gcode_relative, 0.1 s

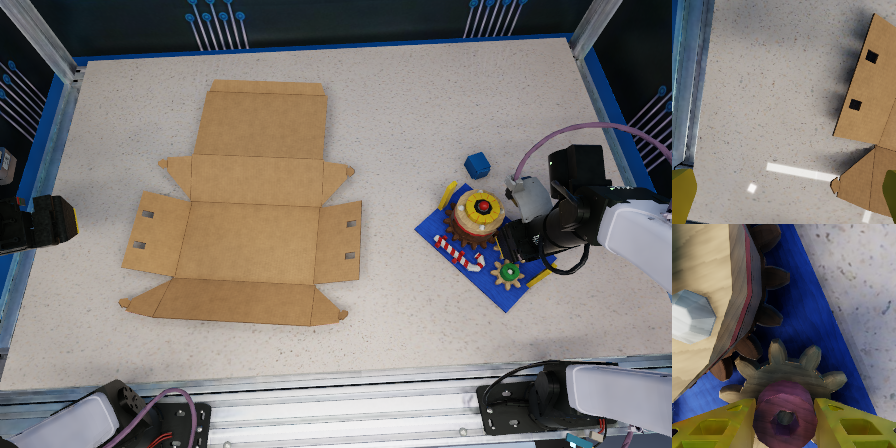R 257 -316 27, 24 6 -97, 24 -97 0, 28. L 246 416 191, 34 7 -94, 18 -98 -1, 93. Camera -1 6 696, 42 -1 -91, -5 -100 -1

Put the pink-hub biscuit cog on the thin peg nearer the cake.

T1 G91 G1 X-0.5 Y-0.1 Z0.2 A0.0 B0.0 C0.0 S23.1
T2 G91 G1 X0.0 Y0.0 Z0.0 A0.0 B0.0 C0.0 S93.0
